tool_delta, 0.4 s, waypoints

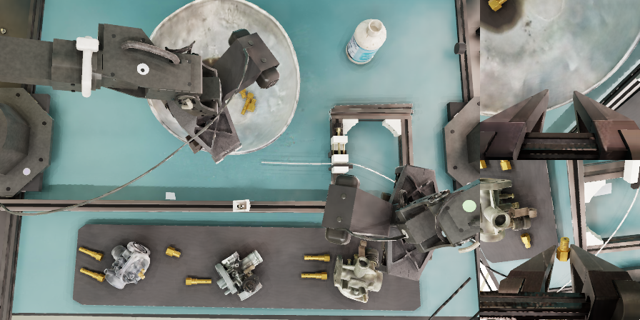R 231 671 21, 2 100 0, 22 -1 98, 13. L -61 665 176, 1 100 1, 56 0 -83, 26. Camera 793, 0 98 18, 100 0 0

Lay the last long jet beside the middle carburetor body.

R444419524499500476487 L580487543499499483501
